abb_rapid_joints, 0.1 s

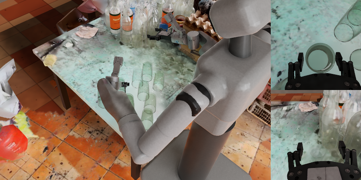R joints 1 8 -1 -100 8 27 7, 569 -222 195, 95 14 -28, 14 -99 -2, 70. L joints -15 28 23 -93 -3 43 -43, 484 112 96, 45 -55 -71, -77 -64 1, 63. Camera -251 725 1176, 46 -45 -76, -69 -72 2
T_ROB_R: MoveAbsJ [1.2,8.2,-0.9,-100.4,7.7,27.3,6.6], vmax, fine, tool0;
T_ROB_R: g_MoveTo 69.8;
T_ROB_L: MoveAbsJ [-15.0,27.8,23.3,-92.7,-2.6,43.3,-43.3], vmax, fine, tool0;
T_ROB_L: g_MoveTo 63.1;

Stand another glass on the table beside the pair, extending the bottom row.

T_ROB_L: MoveAbsJ [-15.0,27.6,23.5,-92.6,-2.3,43.1,-42.9], vmax, fine, tool0;
T_ROB_L: g_MoveTo 46.4;
